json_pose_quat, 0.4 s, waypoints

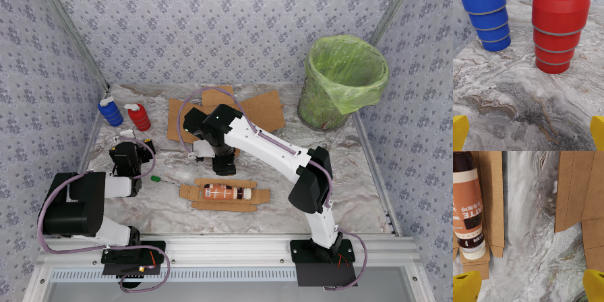R 264 2 168, 22 -10 -97, 98 1 22, 78. L 369 357 69, 86 29 -42, 30 -95 -4, 93. Camera -112 -1 853, 50 0 -87, 0 -100 -1
{"right": {"position": [0.264, 0.002, 0.168], "rotation": [0.114, 0.704, 0.700, 0.042], "gripper": 0.078}, "left": {"position": [0.369, 0.357, 0.069], "rotation": [0.096, -0.834, -0.118, -0.530], "gripper": 0.093}}

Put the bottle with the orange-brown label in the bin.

{"right": {"position": [0.228, 0.037, 0.117], "rotation": [0.080, 0.713, 0.696, -0.031], "gripper": 0.079}, "left": {"position": [0.369, 0.357, 0.070]}}
